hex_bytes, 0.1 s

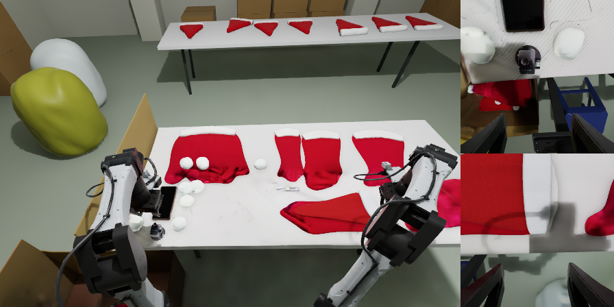R 526 692 417, 7 99 9, 100 -7 4, 60. L -292 675 387, 0 100 -1, 100 0 -6, 60. Camera 852, -2 72 69, 100 3 0

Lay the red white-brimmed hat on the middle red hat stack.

80080080080080080064880080080080080080064B
